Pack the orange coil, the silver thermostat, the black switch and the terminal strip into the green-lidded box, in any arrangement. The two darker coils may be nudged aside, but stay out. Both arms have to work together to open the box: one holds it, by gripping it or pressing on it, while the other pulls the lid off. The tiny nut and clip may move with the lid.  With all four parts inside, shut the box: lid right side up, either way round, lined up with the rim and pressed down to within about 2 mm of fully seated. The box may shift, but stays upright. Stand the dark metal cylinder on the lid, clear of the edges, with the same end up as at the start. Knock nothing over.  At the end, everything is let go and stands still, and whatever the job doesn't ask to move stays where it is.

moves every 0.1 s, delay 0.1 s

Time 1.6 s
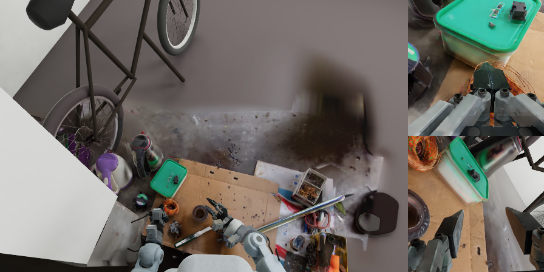C561 R493822339430526567512412546048e586783210 L440836342502551586600493501000e418774192

R441520519514482486491
R441520519514482486487
R441522519514482486491 Le491498503
R455516515511487490491 Le491498503
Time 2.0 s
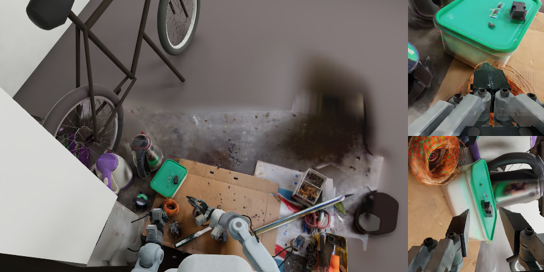C561 R469830346420528553483405526033e579789231 L440836342502551586600493501000e417774192

R470512510507491493495
R487508504503496496500e502498522
R496502502e505498512
R500503499
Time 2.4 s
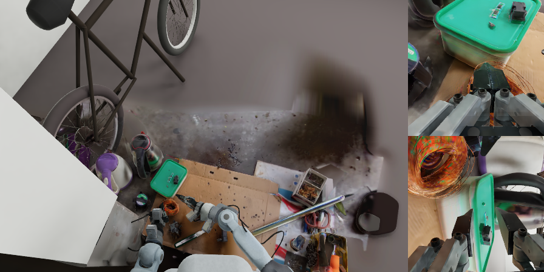C561 R458833350417530547474405515027e575790244 L440836342502551586600493501000e416773192

hold
hold
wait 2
R494507502 L501507507
R487513505 L503513514
